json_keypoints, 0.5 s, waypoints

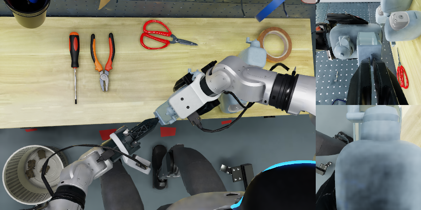R 232 7 152, -21 27 -94, 81 59 -1, 60. L 184 75 143, 57 -82 -4, -2 3 -100, 3. Camera 148 202 876, 10 -18 -98, 0 -98 18
{"right": {"points": [256.6, -25.8, 265.0, 199.3, -16.7, 152.6, 263.8, 30.3, 151.9]}, "left": {"points": [115.6, 173.6, 147.2, 183.6, 75.3, 131.1, 184.1, 74.6, 154.6]}}

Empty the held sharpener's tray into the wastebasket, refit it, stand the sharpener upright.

{"right": {"points": [256.6, -25.8, 265.0, 215.5, -4.9, 152.5, 247.4, 18.4, 152.1]}, "left": {"points": [128.5, 164.6, 144.8, 194.1, 64.5, 131.4, 194.5, 64.1, 151.4]}}
